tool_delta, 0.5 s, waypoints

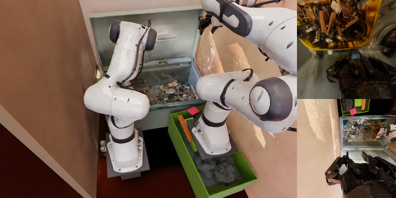R 286 477 844, -6 94 33, -98 1 -19, 56. L -267 1078 832, -29 96 -5, 15 -1 -99, 33. Camera 1138, 0 76 65, 100 1 0

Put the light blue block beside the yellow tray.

R500500500500500500499 L506500517500500500467
